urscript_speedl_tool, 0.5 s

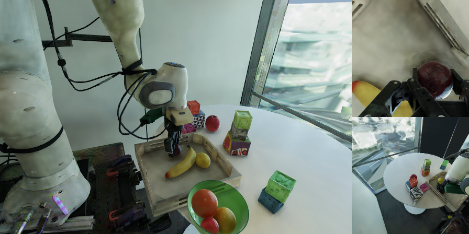R 5 460 550, 1 100 0, 34 0 94, 50. Camera 488, 1 48 88, 100 -3 0

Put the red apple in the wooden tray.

speedl(in_tool([0.000, 0.001, 0.001, 0.00, -0.01, 0.01]), a=5)
rq_move(64)
